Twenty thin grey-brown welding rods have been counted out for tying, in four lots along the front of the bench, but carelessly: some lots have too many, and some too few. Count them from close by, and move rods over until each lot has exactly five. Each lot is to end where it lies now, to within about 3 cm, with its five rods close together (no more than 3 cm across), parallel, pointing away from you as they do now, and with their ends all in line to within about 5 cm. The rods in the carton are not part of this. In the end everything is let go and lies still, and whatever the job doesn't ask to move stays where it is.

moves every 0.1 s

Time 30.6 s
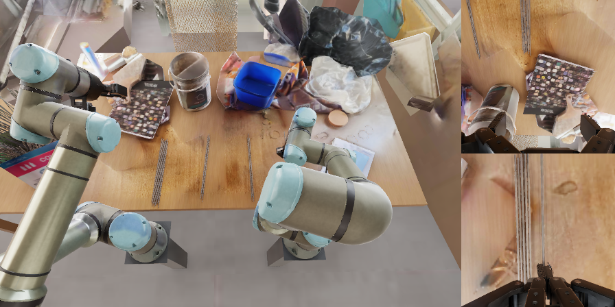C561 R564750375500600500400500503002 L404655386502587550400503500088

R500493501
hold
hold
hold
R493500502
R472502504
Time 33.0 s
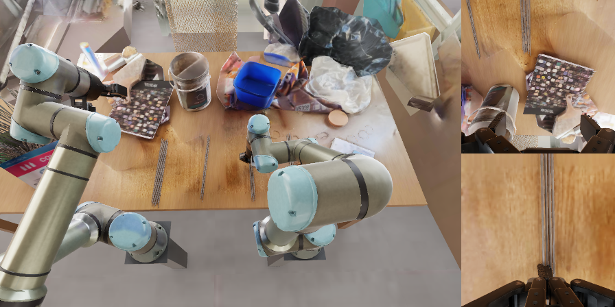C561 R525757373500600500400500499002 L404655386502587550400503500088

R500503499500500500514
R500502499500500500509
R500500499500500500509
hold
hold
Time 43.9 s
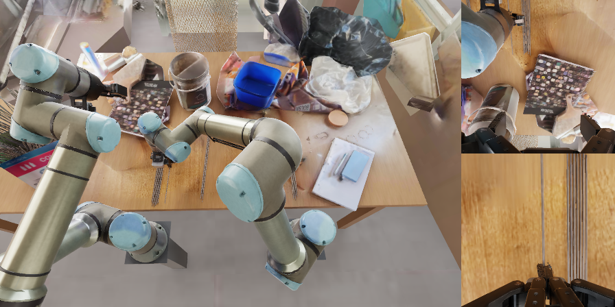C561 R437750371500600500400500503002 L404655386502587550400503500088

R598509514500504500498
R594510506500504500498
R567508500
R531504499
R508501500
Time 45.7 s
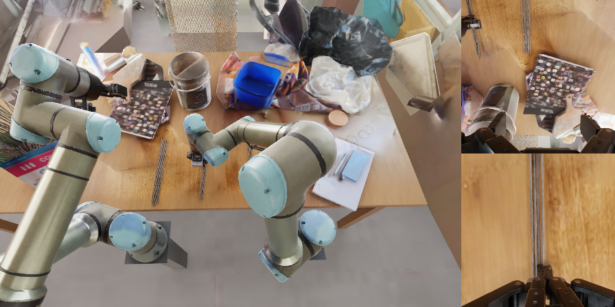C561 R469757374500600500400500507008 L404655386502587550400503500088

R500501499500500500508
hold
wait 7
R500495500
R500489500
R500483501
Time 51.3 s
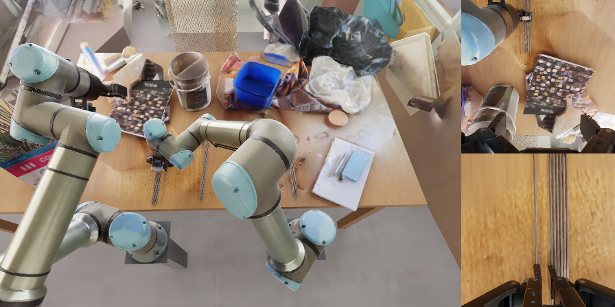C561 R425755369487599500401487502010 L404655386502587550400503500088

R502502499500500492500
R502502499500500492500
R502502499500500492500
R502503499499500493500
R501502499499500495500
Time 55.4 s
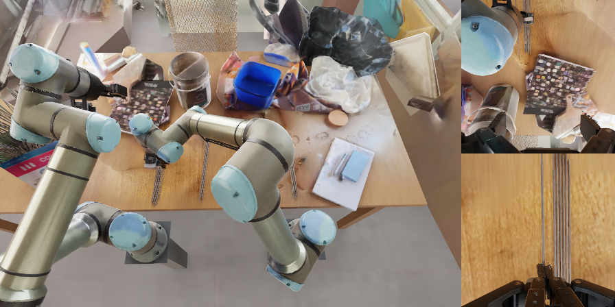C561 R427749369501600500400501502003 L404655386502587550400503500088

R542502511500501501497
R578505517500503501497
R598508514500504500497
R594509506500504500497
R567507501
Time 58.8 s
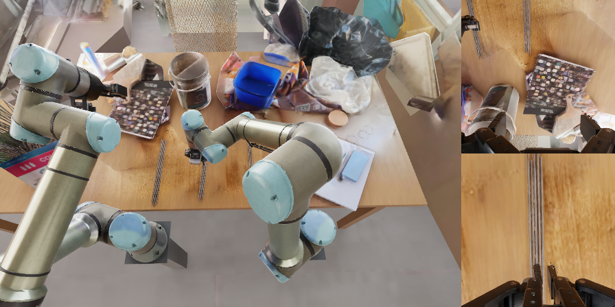C561 R468751374500600500400500507010 L404655386502587550400503500088

R500494501
hold
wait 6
R469502503501500505500
R400509502503498517500
R339517490503495527500
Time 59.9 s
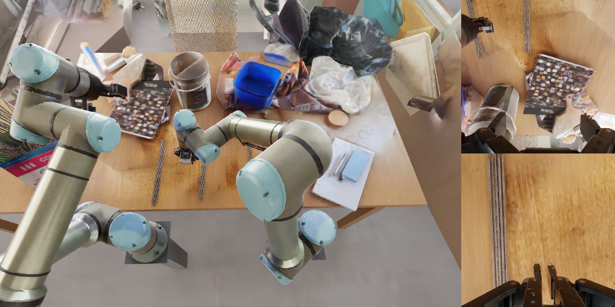C561 R447751375487599502401487505010 L404655386502587550400503500088

R383514487501496520500
R423511483499497513500
R471505492499499505500
R477504493500498503500
hold
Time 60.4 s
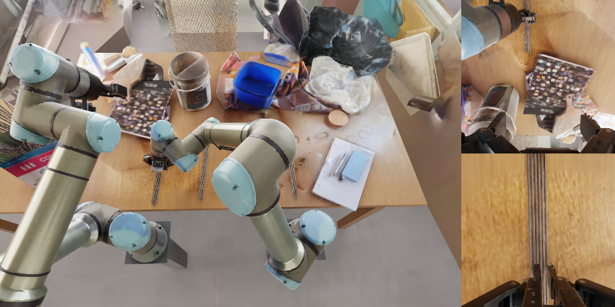C561 R419755369471596501404471502010 L404655386502587550400503500088

hold
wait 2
R500503499
R501505500
R501506500
R501506500
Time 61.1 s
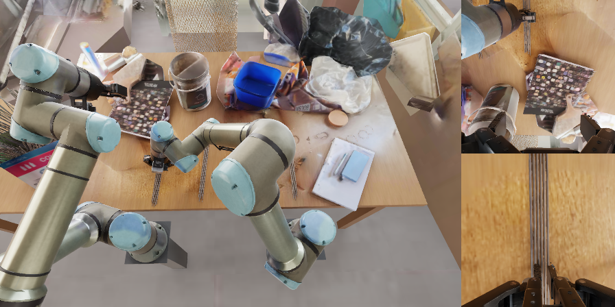C561 R419756369471596501404471501010 L404655386502587550400503500088

R501505500
R501505500
R501504500
R501503500
R501502500
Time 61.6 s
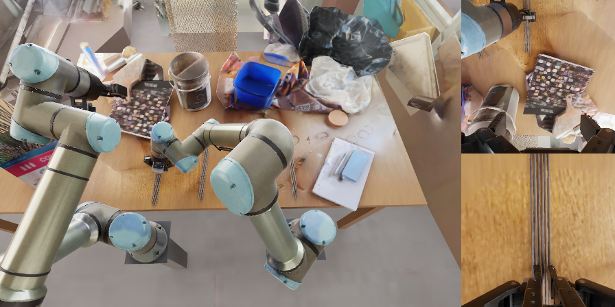C561 R419757369471596501404471501010 L404655386502587550400503500088

R502502500
R505502500
R507502499
R508502499
R506500499
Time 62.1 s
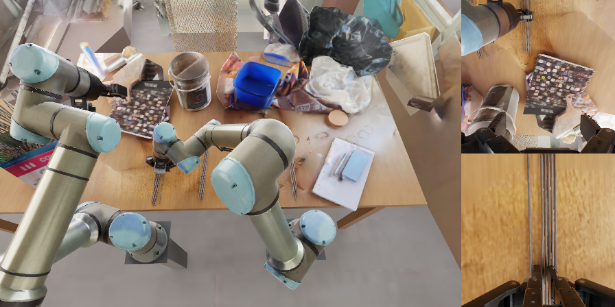C561 R421757369471596501404471501010 L404655386502587550400503500088

R505499500
R503496500
R501492501
R501493500500500498500
R502495501500500495500
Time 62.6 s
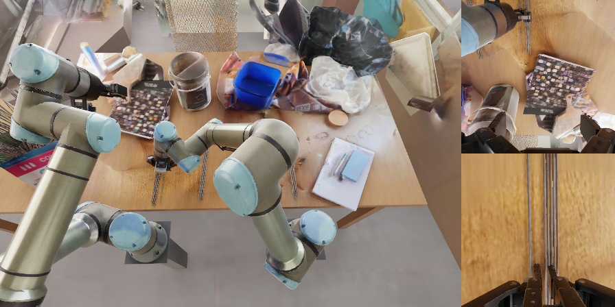C561 R422756369473596501404473501010 L404655386502587550400503500088

R503498500500500493500
R503499500499501493500
R503500499499501494500
R503500500499500494500
R503500499500500494500
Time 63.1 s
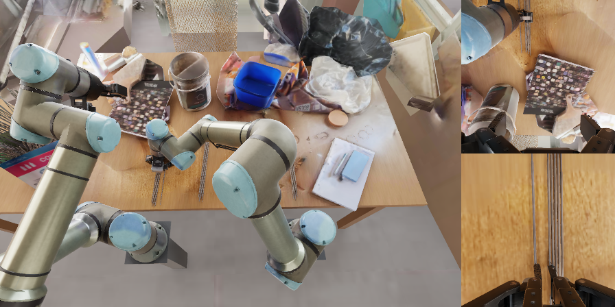C561 R424755369483599500401483502010 L404655386502587550400503500088

R502501500500500493500
R502502499500500493500
R502503500499500492500
R502503499499500492500
R502503500500500492500
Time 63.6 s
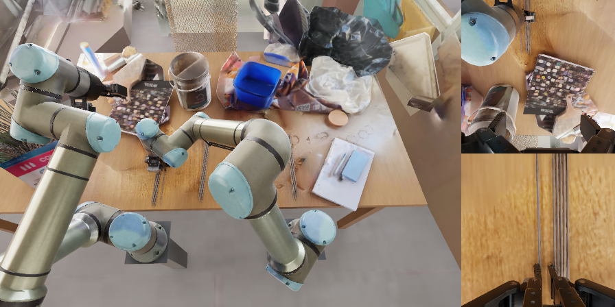C561 R425756369495600500400495502010 L404655386502587550400503500088

R502502500500500493500
R501502500500500495500
hold
hold
hold
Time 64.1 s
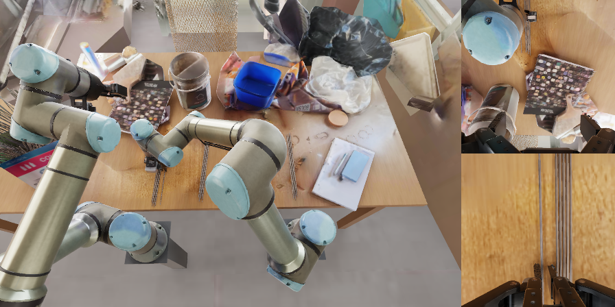C561 R425756369500600500400500502010 L404655386502587550400503500088

hold
R501502500
R502505500
R502507500
R502505500
R501502500
hold
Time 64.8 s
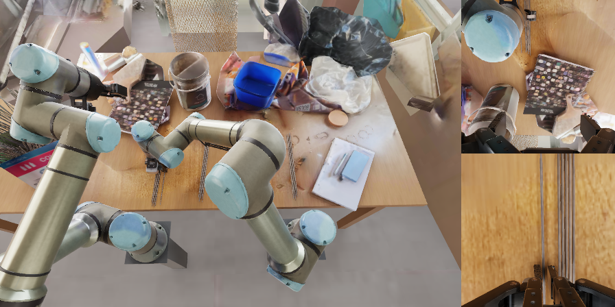C561 R426758369501600500400501502010 L404655386502587550400503500088

hold
hold
R501500501500500500490
R501500501500500500490
R500500500500500500491
hold
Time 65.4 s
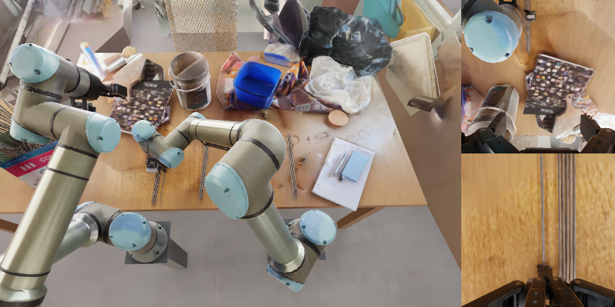C561 R426758369501600500400501502002 L404655386502587550400503500088

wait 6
R500497500
R500495500
R500489500
R500484501
R500481501
R500482501
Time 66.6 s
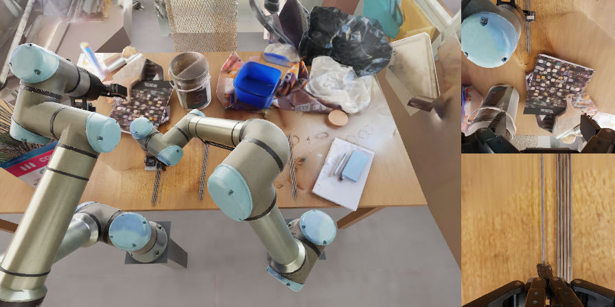C561 R426753368501600500400501502002 L404655386502587550400503500088

R499482501
R500486501
R500492501
R500497500
hold
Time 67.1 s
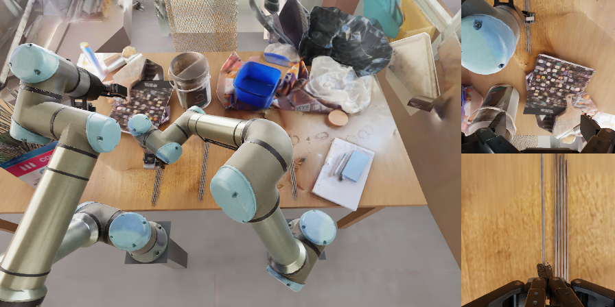C561 R426749369501600500400501502002 L404655386502587550400503500088

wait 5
R508499505
R530497515
R563496527
R593496533500499501498
R616497531
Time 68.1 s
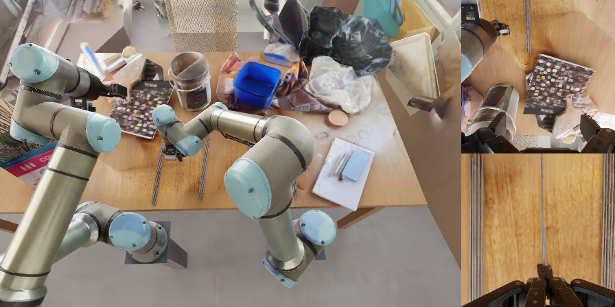C561 R450747379500600500400500501002 L404655386502587550400503500088

R628499520
R630503505500499500498
R623508489
R609511477
R589513471
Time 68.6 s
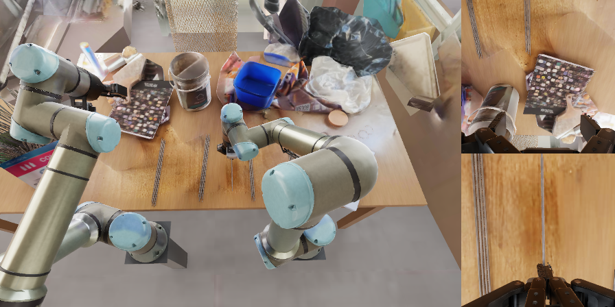C561 R505750378500600500400500500002 L404655386502587550400503500088

R564512473500499500498
R539509481
R516504491
R504501498
hold
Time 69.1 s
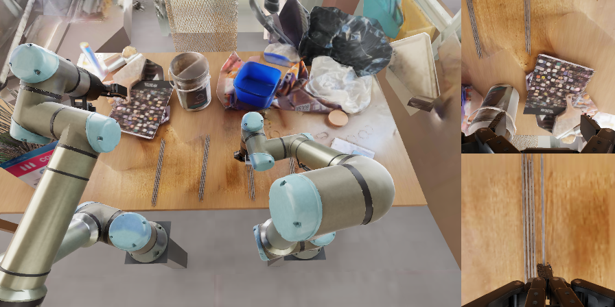C561 R519753373500600500400500499002 L404655386502587550400503500088

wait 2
R503506500
R506510499
R506510499
R503507499
R501507500
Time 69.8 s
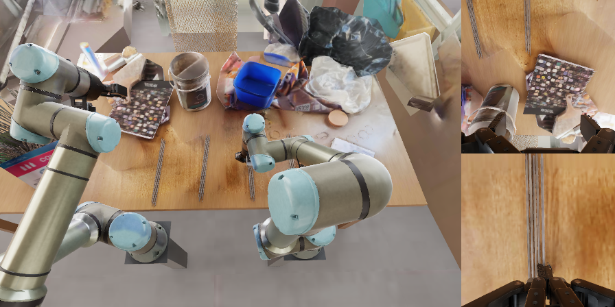C561 R521755373500600500400500499002 L404655386502587550400503500088

R501507499
R500506499
R500503499500500500514
R500502500500500500508
R500501499500500500508
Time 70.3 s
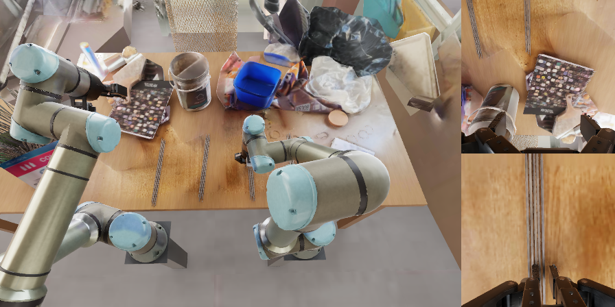C561 R521757373500600500400500499012 L404655386502587550400503500088

hold
hold
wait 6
R500495500
R500490500
R500485501500500500540
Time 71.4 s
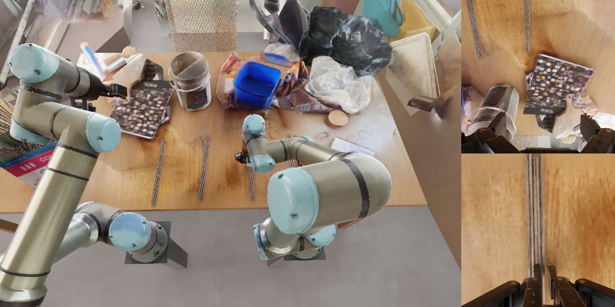C561 R521755372500600500400500499011 L404655386502587550400503500088

R500484501500500500540
R500483501500500500540
R500482501500500500540
R500482501500500500540
R500487501501500500538
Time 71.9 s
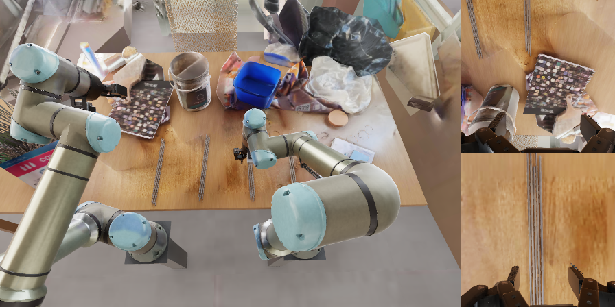C561 R521748373500600500400500499067 L404655386502587550400503500088

R500494501501500500526
R500499501500500500514
hold
hold
hold
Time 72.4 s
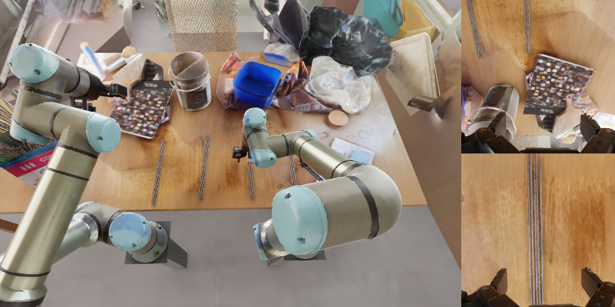C561 R521747373500600500400500499087 L404655386502587550400503500088

hold
R503495504
R511484514502500502500
R523466528505501504500
R536448539508501506500
R550431544510501506500
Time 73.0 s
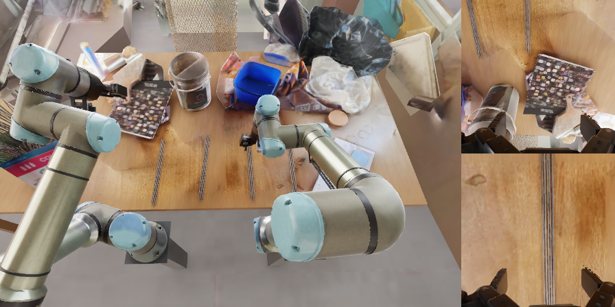C561 R530734384495600506400495499087 L404655386502587550400503500088

R563418542513501506500
R573407534515501505500
R577400522517501502500
R577398508517501499500
R571400495517501496500
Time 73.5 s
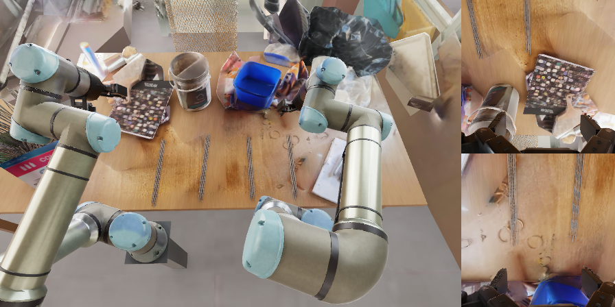C561 R563690396490595530401490499087 L404655386502587550400503500088

R562407484516501494500
R548418477514501493500
R536433476512501492500
R523450479509501493500
R513469487505500495500
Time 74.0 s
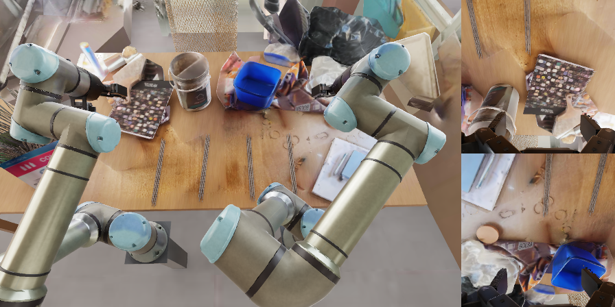C561 R582658387500588548400500499087 L404655386502587550400503500088

R505486494
R501497499
R499500500
hold
hold
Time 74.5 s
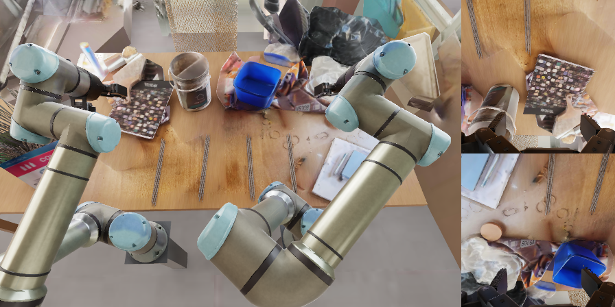C561 R582656387501587549400501499087 L404655386502587550400503500088

hold
hold
hold
hold
hold
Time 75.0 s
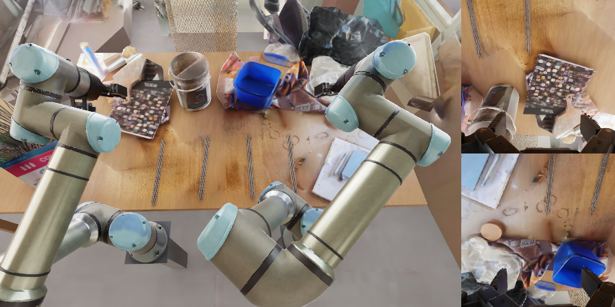C561 R582656387501587549400501499087 L404655386502587550400503500088

hold
hold
hold
hold
hold
